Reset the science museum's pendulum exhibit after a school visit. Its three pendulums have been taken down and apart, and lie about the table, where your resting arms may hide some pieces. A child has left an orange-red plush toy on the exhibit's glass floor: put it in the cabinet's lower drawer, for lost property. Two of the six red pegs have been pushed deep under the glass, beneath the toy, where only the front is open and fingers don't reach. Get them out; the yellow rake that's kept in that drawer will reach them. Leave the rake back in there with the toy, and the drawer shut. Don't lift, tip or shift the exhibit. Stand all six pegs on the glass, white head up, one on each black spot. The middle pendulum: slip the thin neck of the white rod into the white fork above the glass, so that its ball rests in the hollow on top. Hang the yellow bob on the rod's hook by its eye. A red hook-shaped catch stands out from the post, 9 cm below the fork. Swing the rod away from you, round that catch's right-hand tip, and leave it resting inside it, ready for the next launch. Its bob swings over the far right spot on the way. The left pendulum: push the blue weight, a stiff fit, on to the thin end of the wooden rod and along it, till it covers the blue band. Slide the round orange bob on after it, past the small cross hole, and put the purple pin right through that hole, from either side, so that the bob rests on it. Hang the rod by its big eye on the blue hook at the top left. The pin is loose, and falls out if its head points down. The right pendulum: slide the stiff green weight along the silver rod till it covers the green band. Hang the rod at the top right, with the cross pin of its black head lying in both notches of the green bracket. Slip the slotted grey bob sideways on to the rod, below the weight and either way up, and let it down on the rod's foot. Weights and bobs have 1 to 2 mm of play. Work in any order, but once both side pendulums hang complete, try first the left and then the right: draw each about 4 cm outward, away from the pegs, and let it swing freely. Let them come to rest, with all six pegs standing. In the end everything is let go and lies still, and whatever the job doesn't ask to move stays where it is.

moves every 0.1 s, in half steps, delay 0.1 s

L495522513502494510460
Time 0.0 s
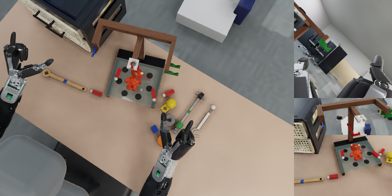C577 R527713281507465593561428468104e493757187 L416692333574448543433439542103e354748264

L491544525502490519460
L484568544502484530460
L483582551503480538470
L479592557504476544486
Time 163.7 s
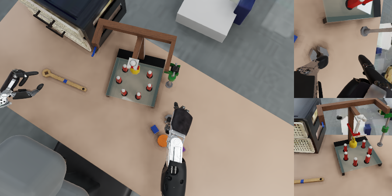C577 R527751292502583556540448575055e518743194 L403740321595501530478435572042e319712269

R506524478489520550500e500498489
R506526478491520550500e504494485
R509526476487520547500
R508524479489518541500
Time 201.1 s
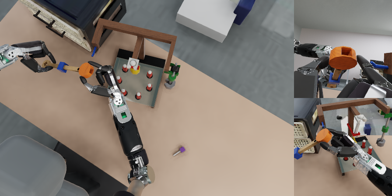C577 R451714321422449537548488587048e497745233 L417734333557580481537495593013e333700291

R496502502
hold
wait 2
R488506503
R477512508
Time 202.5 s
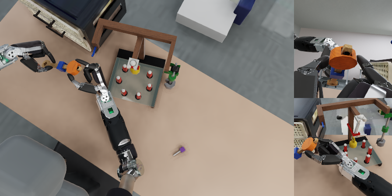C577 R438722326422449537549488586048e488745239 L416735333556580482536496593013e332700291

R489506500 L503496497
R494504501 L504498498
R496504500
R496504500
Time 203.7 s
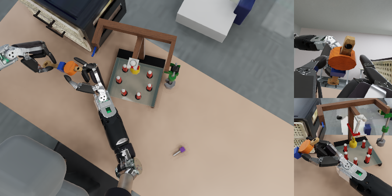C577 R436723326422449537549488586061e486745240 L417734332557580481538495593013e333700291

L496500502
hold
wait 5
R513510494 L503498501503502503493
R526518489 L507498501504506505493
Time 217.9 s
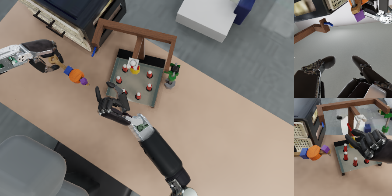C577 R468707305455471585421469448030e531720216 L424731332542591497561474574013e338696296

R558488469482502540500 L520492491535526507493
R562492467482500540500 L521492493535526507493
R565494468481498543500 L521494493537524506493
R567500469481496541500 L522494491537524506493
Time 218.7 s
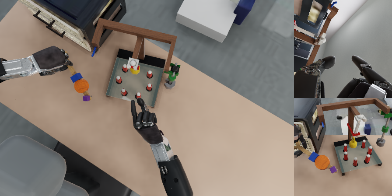C577 R495706292470473592460416463030e531724192 L433729331538586533584453526013e342692299

R569520468490500543500 L526496489535526507493
R569524468490502543500e462548451 L525496487535526505493
R567526469491504545500e450560454 L527496486535526505493
R565528470494508548500 L527496486538522508493
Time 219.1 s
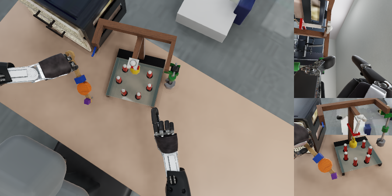C577 R509710286478472594490405470030e527729182 L438728329542577548589454497013e345691300

R562528471495508544500 L527496486539518509493
R551522476497506534500e457538477 L526496485540512511493
R538516482498506525500e454546485 L524496485540508511493
R526512489499504518500 L523496483540504513493
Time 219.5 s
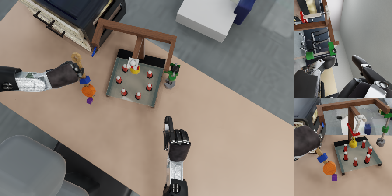C577 R521715280491471595516405473031e519736176 L444727327542563565590465475013e350689302

R517506493500502511500 L522496486540500513493
R509502496e470530502 L522494484540498513493
R504500498e464536507 L520494485540494513493
L520496485540494513493
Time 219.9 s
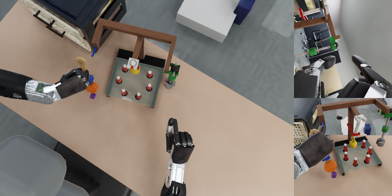C577 R524717279494472596522406474031e514741175 L448725325535544583594484469013e358688305

L520496485540494513493
L521496493540494511493
Re475522508 L521496504534500509493
Re472526510 L512500502520496507493
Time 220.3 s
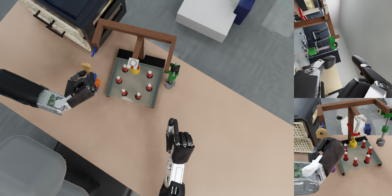C577 R524717279494472596522406474031e512744176 L452724323528520594596501471013e368690307

L508502514510494502493e473646479
L509504527507492501493e475646478
L495516535498490501493e483586481
Re479518507 L499506524
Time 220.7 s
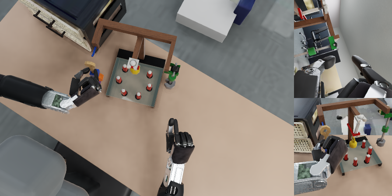C577 R524717279494471596522406473031e509746177 L454724326526513596596506473013e367704305

Re481516506 L503500507
hold
hold
hold
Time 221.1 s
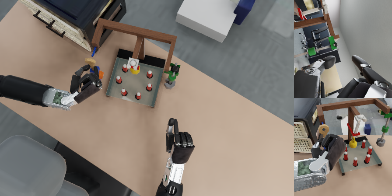C577 R524717279494471596522406473031e507747178 L454724328525513596596506474013e367706305

L504502509
L505504517499504498493
L506502524
L503502527
L505502526e503514497
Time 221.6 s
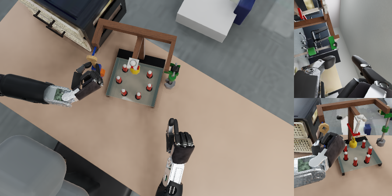C577 R524717279494471596522406473031e507748178 L456725332527513595596506472013e367707305

L506504524e505518496
L506508524
L504506524
L503506518
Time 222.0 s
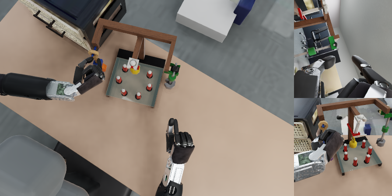C577 R524717279494471596522406473031e507748178 L457726337527513595596506472013e368709304

L503506512
L502504506
hold
hold
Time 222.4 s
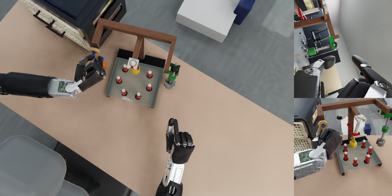C577 R524717279494471596522406473031e507748178 L457727339527513595596505472013e369709304

hold
L500498500500500500528
L500498500500500500528
L500500500500500500516
L500500500500500500505
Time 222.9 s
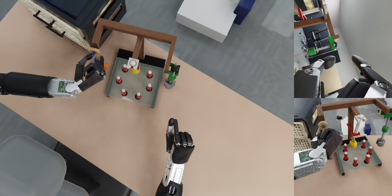C577 R524717279494471596522406473031e507748178 L457726339527513595596505472028e369709304

hold
hold
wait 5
L496498485500500500526
L491496469500500500526
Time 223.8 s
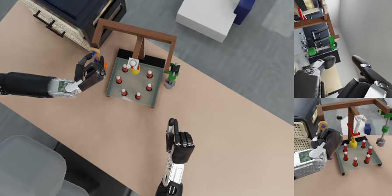C577 R524717279494471596522406473031e507748178 L457726338527513595596505472035e368709304

L480504454488502498513
L472512445474502496500
L469522459460504493500
L472530475452506490500e457526481
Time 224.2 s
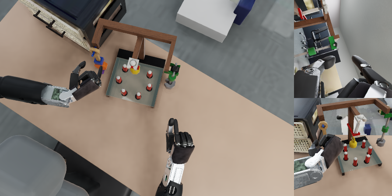C577 R524717279494471596522406473031e507748178 L453728329529526592596499471051e364710303

L470532487450504489500e456526479
L472532486447504488500
L472528486450504489500
L472530486450504489500
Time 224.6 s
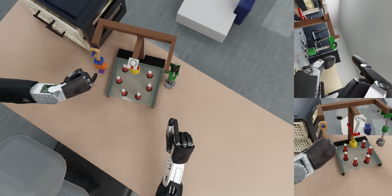C577 R524717279494471596522406473031e507748178 L448735325536556575593480471051e355714299

L473530488450504489500
L474528489450504489500
L473530492450504489500
L473530492450504489500
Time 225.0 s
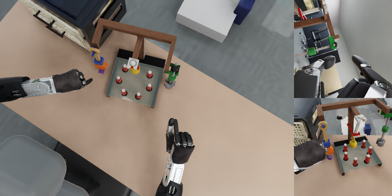C577 R524717279494471596522406473031e507748178 L443741322544576547590461478051e349717295

L473530494450502489500
L476528495450500489500
L478526499449500487500
L482526499448500485500
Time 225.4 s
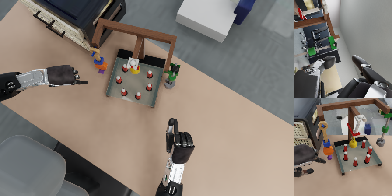C577 R524717279494471596522406473031e507748178 L439746320553584514585448494051e345720292

L484526503450498484500
L487524506450496484500
L489522509450494484500
L489520511450494484500
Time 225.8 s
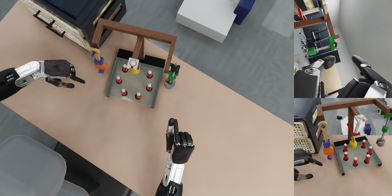C577 R524717279494471596522406473031e507748178 L436751320563576484578440516051e346723289

L493518514451492482500
L497516519451490482500
L501514522451488482500
L504508524453486481500
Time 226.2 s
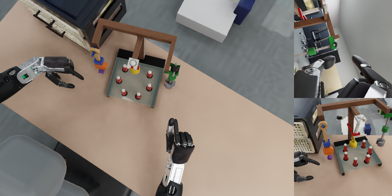C577 R524717279494471596522406473031e507748178 L435754323574557463568441544051e350728288

L507506527453484481500
L508504529455484480500
L512502532455482482500
L512500534455482482500
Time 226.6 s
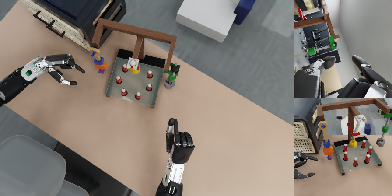C577 R524717279494471596522406473031e507748178 L436755329585530456553452570051e356732288

L514500533455482480500
L515500535453480481500
L515500535453480481500
L513498536455482480500
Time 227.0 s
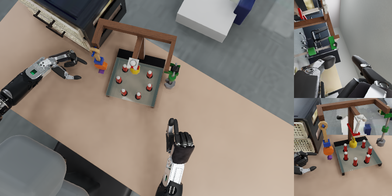C577 R524717279494471596522406473031e507748178 L439755336593503464536474590052e363735287

L515498530460484482500
L518498527463484485500
L526496515476490491500
L532494504489494494500
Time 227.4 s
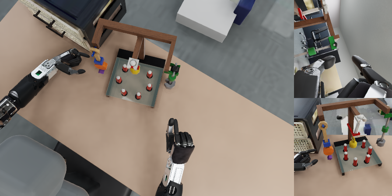C577 R524717279494471596522406473031e507748178 L443754341596483477523497597052e369738286

L528494499495498498500
L518498497
L508498499
hold
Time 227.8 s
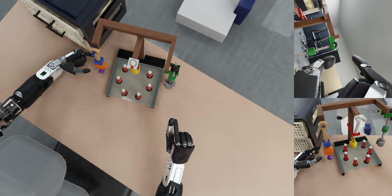C577 R524717279494471596522406473031e507748178 L448753342596481479522500598052e373738286

hold
hold
L514498496
L525496493
L531492491
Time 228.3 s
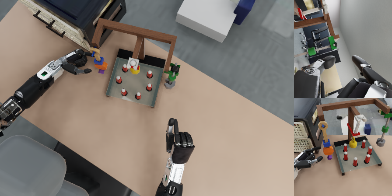C577 R524717279494471596522406473031e507748178 L449753341596481479521500598052e373738286

L531492491
L525494492
L517496495
L508498499
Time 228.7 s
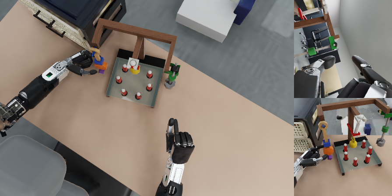C577 R524717279494471596522406473031e507748178 L455752340596481479522500598052e376738286

hold
hold
hold
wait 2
L500500500500500500460
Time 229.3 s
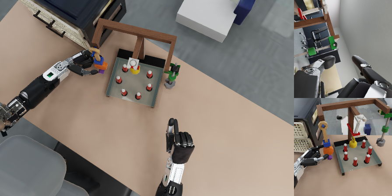C577 R524717279494471596522406473031e507748178 L455752340596481479522500598052e377738286

L500500500500500500460
L500500500500500500471
L500500500500500500487
L500500500500500500487
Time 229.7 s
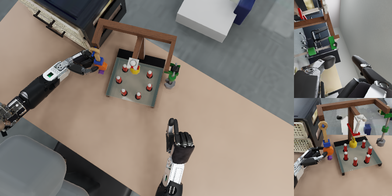C577 R524717279494471596522406473031e507748178 L455752340596481479522500598018e376738286

L500500500500500500487
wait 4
L492498501501500508490
L482494503504500514490
L468492507507500521490
L465490509508500525490
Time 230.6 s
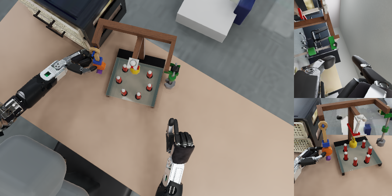C577 R524717279494471596522406473031e507748178 L453751340597489478522501598018e373738286

L467490510508500523490
L475490507506500519490
L482492503506500513490
L487496501503500507490
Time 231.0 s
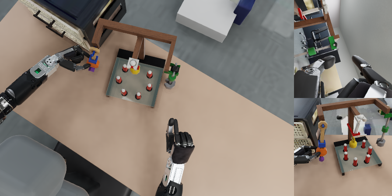C577 R524717279494471596522406473031e507748178 L448750342598505478522500598018e365735288

L494498501
hold
hold
hold
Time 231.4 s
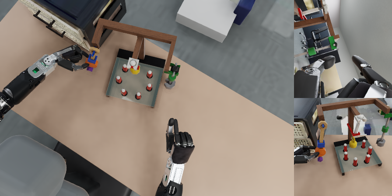C577 R524717279494471596522406473032e507748178 L447749342597507478522500598018e364735288

L498498501502500499540
L498500501500500500540
L498500501500500500529
L498500501500500500510
L500500500500500500505
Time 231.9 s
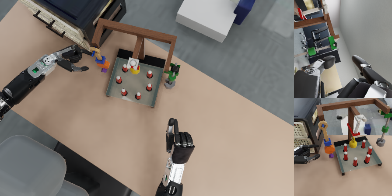C577 R524717279494471596522406473032e507748178 L446749342597507478522499598050e363735288

hold
hold
hold
hold
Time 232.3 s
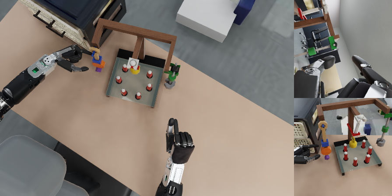C577 R524717279494471596522406473032e507748178 L446749342597507478522499598051e363735288

hold
L486498504
L472498506
L449498507
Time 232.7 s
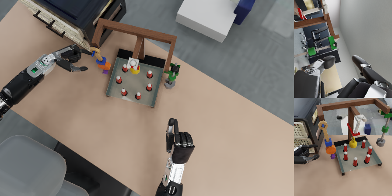C577 R524717279494471596522406473032e507748178 L445749342597507478522499598051e362735287

L433496505
L430496469
L437498434
L441502414
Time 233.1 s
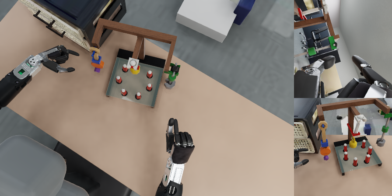C577 R524717279494471596522406473032e507748178 L432748339597507478522499598051e351735282

L446500410
L455502419
L460502428
L471500447
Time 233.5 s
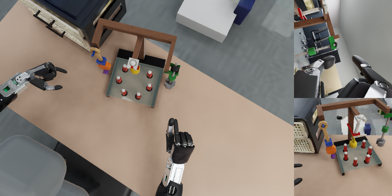C577 R524717279494471596522406473032e507748178 L421748321597507478522499598051e336735270

L479500461
L485500476
L488500481
L493500490
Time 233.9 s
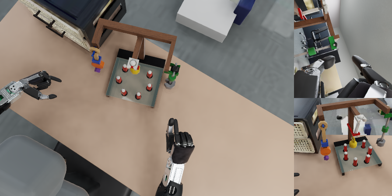C577 R524717279494471596522406473032e507748178 L417748314597507478522499598051e331733263

hold
hold
hold
hold
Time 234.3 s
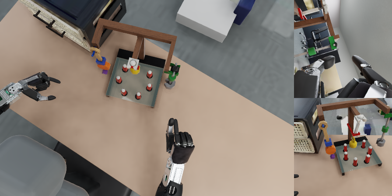C577 R524717279494471596522406473032e507748178 L417748313597507478522499598051e330733262

hold
hold
hold
hold
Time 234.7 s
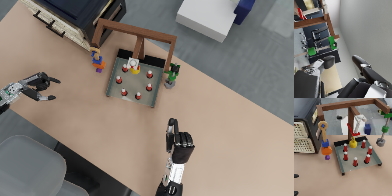C577 R524717279494471596522406473032e507748178 L417748313597507478522499598051e330733262

hold
hold
hold
hold
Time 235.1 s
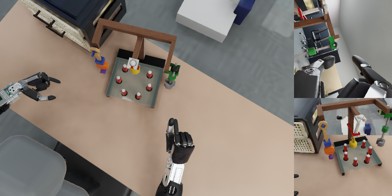C577 R524717279494471596522406473032e507748178 L417748313597507478522499598051e330733262

hold
hold
hold
hold
